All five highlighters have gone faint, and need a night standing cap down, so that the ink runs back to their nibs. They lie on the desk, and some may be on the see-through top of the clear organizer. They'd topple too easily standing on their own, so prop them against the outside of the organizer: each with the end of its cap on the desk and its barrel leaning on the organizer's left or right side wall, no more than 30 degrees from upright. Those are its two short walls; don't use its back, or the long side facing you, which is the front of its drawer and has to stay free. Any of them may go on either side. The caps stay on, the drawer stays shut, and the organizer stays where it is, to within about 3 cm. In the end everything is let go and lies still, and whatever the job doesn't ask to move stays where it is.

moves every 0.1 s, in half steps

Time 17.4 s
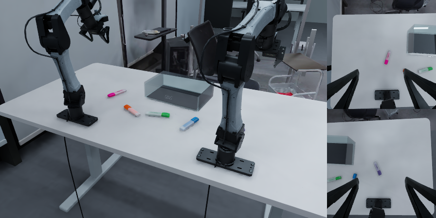C530 R592584485517589542590503456098 L418584573521589541590500456098

R497510503497498503460 L511508491498506501460
R494520505494496505460 L522518483495512503460
R489550509483492508477 L540540462494534515476
R483570514476486510495 L552556444495550526495
R483590516469482507500 L554568430499568533500
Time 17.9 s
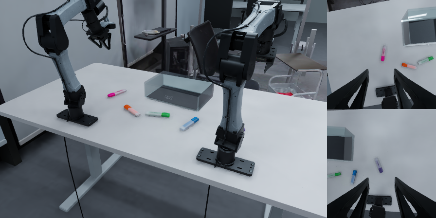C530 R590593487510594533592505460054 L426592565521593530579502438055

R485598514467480505500 L551572427501574538500
R487600515466478501500 L549576427503580538500
R490598514466476501500 L548580429506582537500
R492598514469476499500 L546584430506584535500
R494600515471476500500 L546584428505584533500
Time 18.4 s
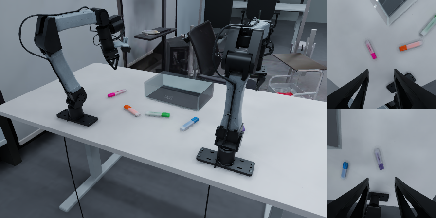C530 R586615489502599511596501472054 L438611548512598518531513406055

R493600517471476500500 L550586429506584531500
R492600519471476498500 L553588432506584529500
R494602519473474498500 L555590433506584531500
R494602519474474496500 L557592433506584531500
R496592513476476497500 L557590433508586529500
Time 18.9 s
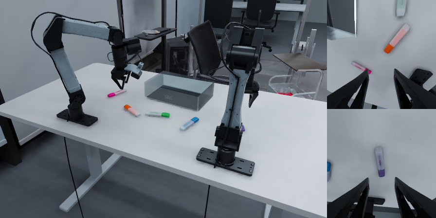C530 R584637493500600491599499486054 L451629532503599515470515406055

R495582511478478496500 L557590435510586528500
R498558506487484496500 L546582443511580526500
R501540504493488496500 L539574451512574522500
R503520503497492497500 L524556469512554516500
R503510503499494498500 L513542483509538511500
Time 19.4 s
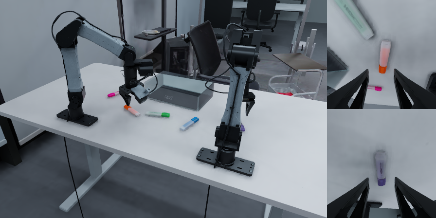C530 R583646494502599483600497493054 L461644521498598519430512430055

R501506504 L505524497507522506500
R501504504 L502514501505512504500
R501504504 L499508502503506503500
R501504504 L499506502
R501504502 L499506502
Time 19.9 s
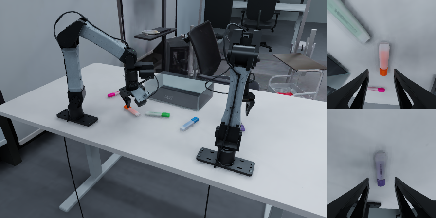C530 R584647494502599483600497494054 L461646520497598521424512436055

L500506500
L500504500
hold
hold
hold
R499520498493502502500 L498522499500500508500
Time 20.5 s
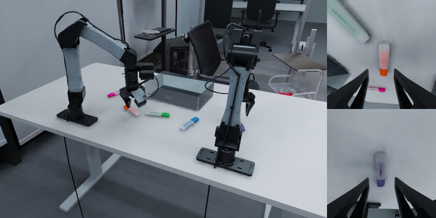C530 R584647494503598483600496496054 L461647520496597522423511437055

R497538495486502506500 L498540499499498518500
R498548493483504508500 L496550499498498522500
R499542496486504506500 L502542499499498518500
R501526502491504503500 L513522498500498508500
R502514507495504503500 L519508499499498504500
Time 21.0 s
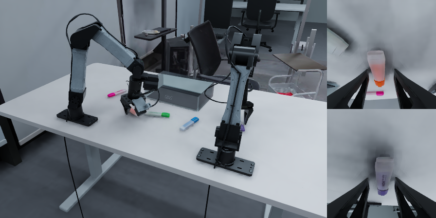C530 R583656491498596471600500496054 L458657520482596522422500438055

R505504512 L517504499
R503504509 L513502498
R503504509 L509502497
R503504509 L509502497
R503504509 L509502497
R503504509 L509502497
R503504509 L509502497
R503504509 L509502497
R503504509502506501460 L509502497496496499460
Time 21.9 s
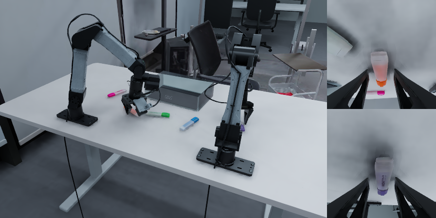C530 R583656491499595470600500496044 L459656521481595523422500438045

R503504509502506501460 L509502497496496499460
R502504509502506501478 L509502497496496499477
R502504509502504501488 L510502495497496497488
R502504509502504501488 L507502496497496497488
R502504509502504501488 L507502496497496497488
R506490521506504500490 L513492506496492493490
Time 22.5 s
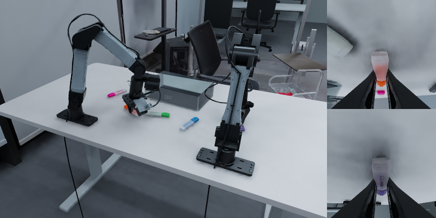C530 R583656491499595470600500496024 L459656521481595523422499438024

R512478531511504497490 L518480516497488489490
R501454559526488510490 L508458552484478483490
R489434580541472525490 L493436588473470478490
R478426604558456538490 L484420618461472463490
R466424615570444546490 L486412625455482449490
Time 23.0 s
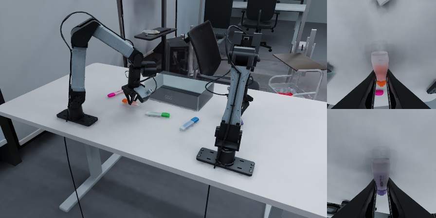C530 R582652503492599485599510510024 L457651537488599506438497421024

R462426622580440547490 L495414630454492436490
R461424626586438548490 L501418630456500429490
R456424627588436547490 L527428629459506419490
R456428629590436547490 L550442627460508415490
R451438623590436547490 L582462618458506410490
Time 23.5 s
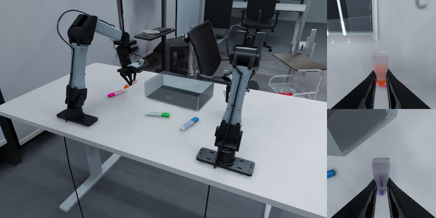C530 R576645527464590525583518553024 L457641570530593479449497414024

R448448614588436547490 L603468612459502407490
R447446601583442543490 L613468592464498410490
R450440592580448538490 L611466576467494415490
R457448569562460529490 L591460546476494432490
R461456549548472522490 L568460524484496449490
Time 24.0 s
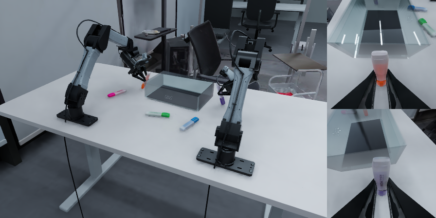C530 R569643545437564544559504580024 L475643587567565463452500413024

R474460530531484515490 L539458509491496466490
R480464517519490512490 L524464505495498480490
R486466511512492510490 L514470502496498486490
R491470510510494509490 L510474503497498491490
R493470510510496507490 L508476502498498491490
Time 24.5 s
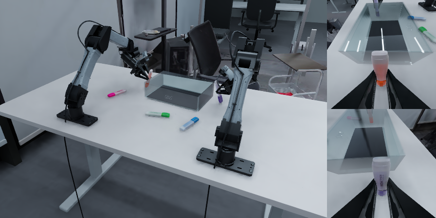C530 R567641547433559545556500583024 L478640588573557462453502412024

R491472508508496507490 L505478504498498493490
R494474507507498506490 L506480502
R496480505505498504490 L504484501
R497488503 L502490501
R498492501 L500494500
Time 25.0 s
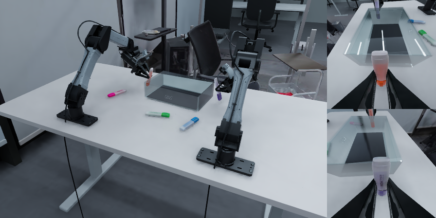C530 R566638548430555546555499584024 L479638588575555462453503412024

R500496500 L500494500
L500496500
L498496501
L498496499
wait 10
R491508503500498500490 L506508493502504501490
R479520506499494502490 L513518485499506502490
R473526507498492501490 L516526480499506504490
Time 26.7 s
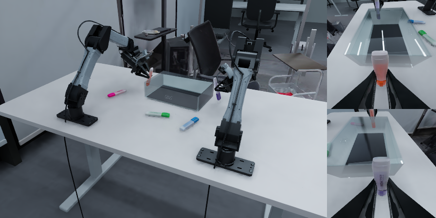C530 R565638549430555545553498585024 L480638588575555462453503412024

R471534508497492503490 L518534476496506505490
R479538506495494503490 L515536477496506505490
R484538504494496505490 L510534480494504507490
R493528502 L504532487494502507490
R495522503 L501532490494502507490
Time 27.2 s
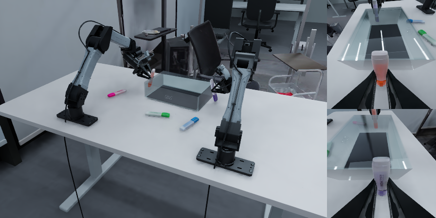C530 R561641549428555542551500586024 L482639586574555461451504413024

R498520501 L501532490494502507490
R498520501 L501530490494500507490
R496522501 L501530490494502507490
R496522501 L501530490494502507490
R496518501 L500528492494500505490
R496510499 L499526496494500505490
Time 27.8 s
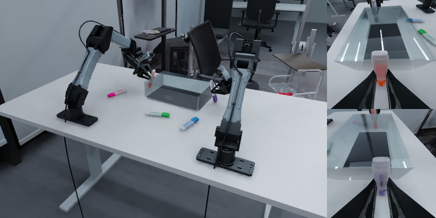C530 R561642550427555542550500586024 L482640585573556460450503413024

R498508499 L497524495494500505490
R498508499 L499516498
R499508498 L500506500
R501508498 L500504500
R501508498 L500504500
R501508498 L500504500
R501508498 L500504500
R501508498 L500504500
R501508498 L500504500
R501506498 L500504500
R501506498 L500504500
R501508498
R501506498 L500504500
R501506498
R501506498499500498531 L500504500500500500531
